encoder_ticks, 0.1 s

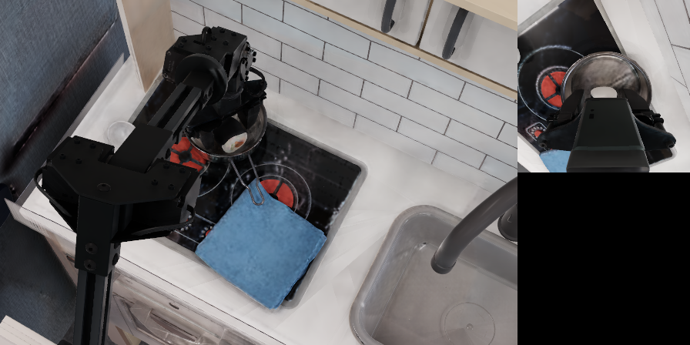R joints 14 35 -3 4 58 -50, 380 93 32, 1 0 -100, 88 -48 1, 43. Camera 8 -168 879, 37 21 -91, 50 -86 0
2203,2451,2018,2091,2706,1479,43

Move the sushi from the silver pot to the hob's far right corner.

2201,2455,2026,2091,2699,1483,0
